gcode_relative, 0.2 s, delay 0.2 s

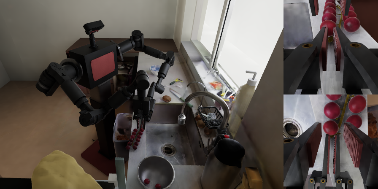R 492 -189 52, 0 -1 -100, -93 -37 1, 32. L 480 -161 16, 32 -89 -33, -94 -34 0, 8. Camera 929 -826 824, -46 68 -57, 83 56 0

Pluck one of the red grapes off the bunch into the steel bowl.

T1 G91 G1 X0.0 Y0.0 Z0.0 A0.0 B0.0 C0.0 S33.7
T2 G91 G1 X-1.7 Y0.2 Z-0.5 A0.0 B0.0 C0.0 S0.0
